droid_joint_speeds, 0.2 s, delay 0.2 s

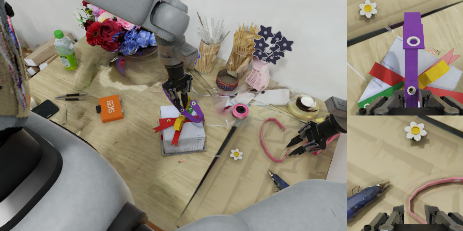R joints 24 58 -105 38 51 40 -77, 544 -327 80, -22 38 -90, 87 49 -1, 28. L joints 129 71 -70 -91 -62 15 48, 451 27 166, -9 -23 -97, -93 37 0, 19. Camera -14 -225 848, 50 31 -81, 52 -85 0

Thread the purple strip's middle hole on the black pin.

[0.00, 0.00, 0.00, 0.00, 0.00, 0.00, 0.00, 0.73, 0.07, -0.02, -0.04, 0.01, 0.04, 0.03, -0.01, 0.88]
